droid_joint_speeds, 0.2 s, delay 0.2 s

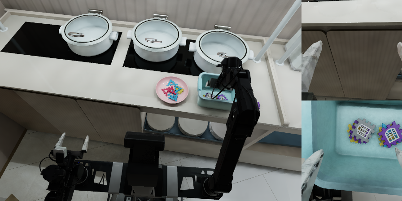R joints -1 121 -121 62 2 3, 447 -332 147, 45 3 -89, -4 -100 -6, 96. L joints -1 2 1 -1 -1 2, 134 330 112, 100 -1 -6, -1 -100 -6, 99. Camera -120 -27 894, 52 3 -85, 8 -100 1

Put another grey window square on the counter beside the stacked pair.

[0.00, 0.16, 0.23, -0.23, -0.10, 0.01, 0.00, 0.00, 0.00, 0.00, 0.00, 0.00, 0.00, 0.00]
